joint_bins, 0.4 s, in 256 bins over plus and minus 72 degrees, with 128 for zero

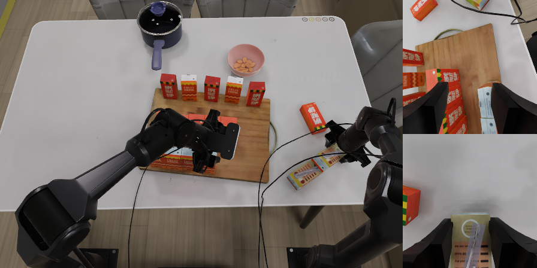R joints -21 106 -63 0 49 37, 318 -412 40, 4 -2 -100, -84 -54 -2, 42. L joints -44 101 -82 -14 49 73, 286 -44 167, 19 -44 -88, -90 28 -33, 53. Camera -9 -1 863, 43 0 -90, -1 -100 0

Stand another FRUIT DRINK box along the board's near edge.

137 116 128 153 138 116 115 108 138 126 153 91 154 172
